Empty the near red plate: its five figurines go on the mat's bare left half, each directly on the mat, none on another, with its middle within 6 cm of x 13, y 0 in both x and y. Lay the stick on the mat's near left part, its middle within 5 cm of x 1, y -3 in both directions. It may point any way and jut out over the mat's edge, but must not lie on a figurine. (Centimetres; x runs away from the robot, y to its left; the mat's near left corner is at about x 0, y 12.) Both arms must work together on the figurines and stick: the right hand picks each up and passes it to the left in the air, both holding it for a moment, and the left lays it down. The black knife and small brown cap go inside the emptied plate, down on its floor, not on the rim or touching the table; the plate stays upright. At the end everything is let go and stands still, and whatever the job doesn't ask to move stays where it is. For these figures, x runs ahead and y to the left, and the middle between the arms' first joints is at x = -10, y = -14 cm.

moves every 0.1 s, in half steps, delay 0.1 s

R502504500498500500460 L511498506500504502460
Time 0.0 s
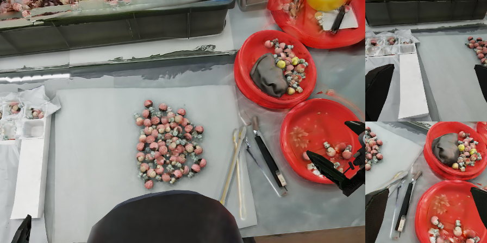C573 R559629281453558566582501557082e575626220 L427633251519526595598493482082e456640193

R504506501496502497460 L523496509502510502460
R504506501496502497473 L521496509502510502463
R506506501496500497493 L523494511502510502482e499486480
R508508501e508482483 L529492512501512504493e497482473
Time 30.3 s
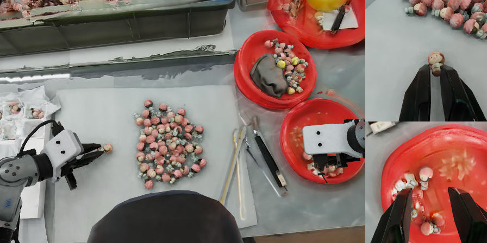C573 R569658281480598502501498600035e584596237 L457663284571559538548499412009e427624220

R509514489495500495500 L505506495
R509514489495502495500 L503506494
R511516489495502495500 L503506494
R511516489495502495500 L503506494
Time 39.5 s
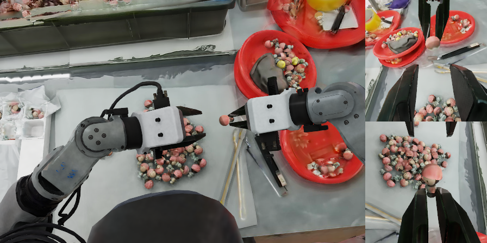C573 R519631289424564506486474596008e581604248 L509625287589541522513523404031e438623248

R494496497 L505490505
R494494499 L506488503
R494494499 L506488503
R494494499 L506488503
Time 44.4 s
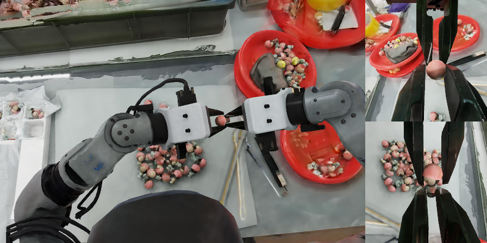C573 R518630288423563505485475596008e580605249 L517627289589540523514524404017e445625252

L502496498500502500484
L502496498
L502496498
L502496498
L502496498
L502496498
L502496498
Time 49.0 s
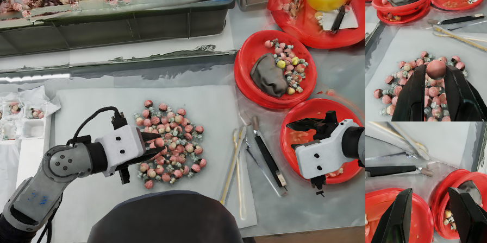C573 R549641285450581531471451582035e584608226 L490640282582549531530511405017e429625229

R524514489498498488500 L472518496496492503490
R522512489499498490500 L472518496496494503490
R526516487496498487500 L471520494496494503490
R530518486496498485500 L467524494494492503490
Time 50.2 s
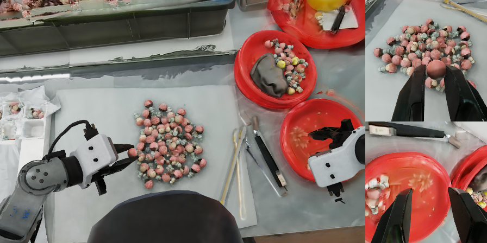C573 R562647282469591528459460582035e584605224 L476648279576554536540504409017e427624218

R528516486492498485500 L469522492494494503490
R532518486488496482500 L467526492494494503490
R533518482486496482500 L465526491494494503490
R525518481488498486500 L475520493496496503490
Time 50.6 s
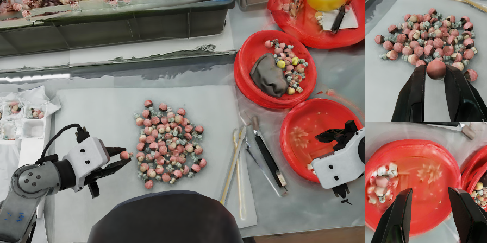C573 R567649282476594526455466582035e585602224 L472651278575555537543502410017e427623216

R527518481488498486500 L477522493494496503490
R529520482486496482500 L479524493494496503490
R535522480485494480500 L475530491493494505490
R535520480485494480500 L477530489494494503490
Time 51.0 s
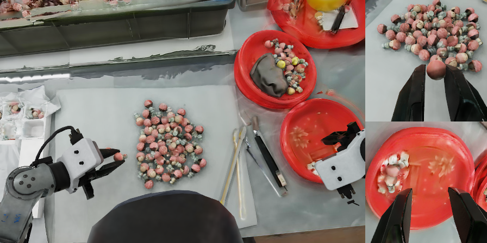C573 R571651280484596521450473583035e585601226 L469654278574556537545500411017e427623214

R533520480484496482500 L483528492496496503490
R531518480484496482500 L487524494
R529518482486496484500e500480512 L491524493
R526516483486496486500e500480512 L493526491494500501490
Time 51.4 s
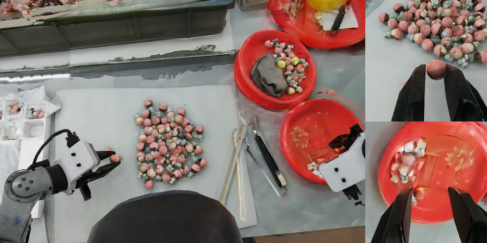C573 R576653279493599515446483582035e585599228 L466657278572557539547501412017e427624213

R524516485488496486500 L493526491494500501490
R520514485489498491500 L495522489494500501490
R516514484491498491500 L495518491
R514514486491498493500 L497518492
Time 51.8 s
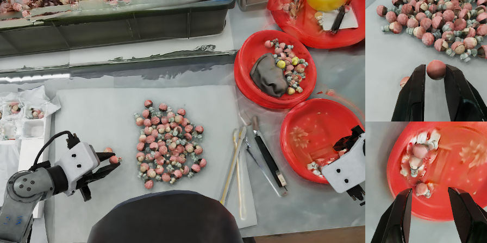C573 R579655278499599511443490582035e585597229 L466659278572558539547500412017e428625213

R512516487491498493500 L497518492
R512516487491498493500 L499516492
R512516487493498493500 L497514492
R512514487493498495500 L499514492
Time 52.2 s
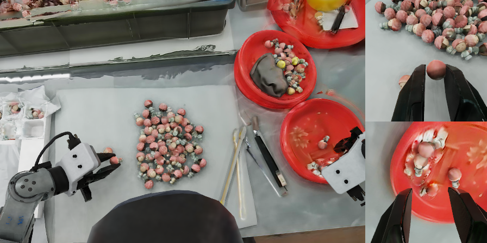C573 R580657278502600509442494581035e585597230 L466661278572558538547500412017e428625213

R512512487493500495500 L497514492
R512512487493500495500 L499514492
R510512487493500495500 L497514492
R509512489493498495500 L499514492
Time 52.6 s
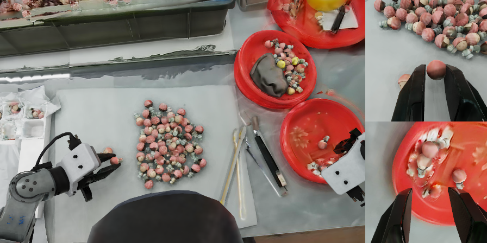C573 R581658277503600508441495581035e585597231 L466662278572558539547500412017e428626213

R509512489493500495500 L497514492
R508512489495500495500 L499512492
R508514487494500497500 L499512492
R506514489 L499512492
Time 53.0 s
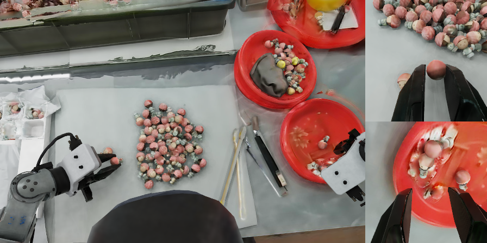C573 R582659277504600507441497581035e585597232 L466662277572558538547500412017e429626213

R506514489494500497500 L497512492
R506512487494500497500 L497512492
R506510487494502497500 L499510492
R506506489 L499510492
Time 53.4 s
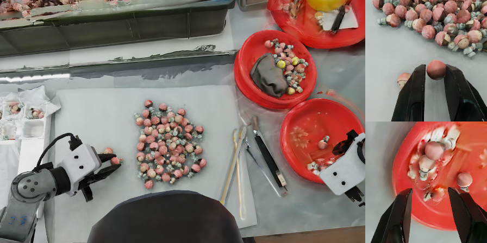C573 R582661277505600507440497580035e585597232 L466663278572558539547500412017e429626213

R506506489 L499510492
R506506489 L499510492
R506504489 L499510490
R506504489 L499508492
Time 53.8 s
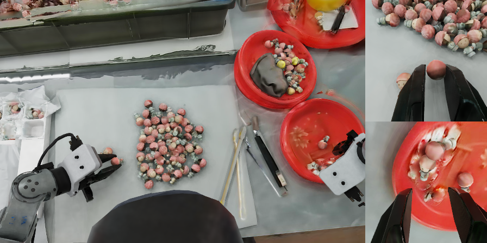C573 R582661277505600507441497580035e585597232 L466663278572558538547500412017e429626213

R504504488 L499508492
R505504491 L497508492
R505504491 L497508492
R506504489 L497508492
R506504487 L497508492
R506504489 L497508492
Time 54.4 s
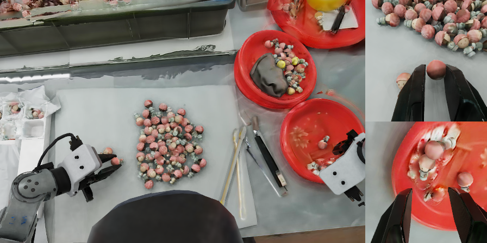C573 R582661277505600507441497581035e585597232 L466663277572558538547500412017e429626213

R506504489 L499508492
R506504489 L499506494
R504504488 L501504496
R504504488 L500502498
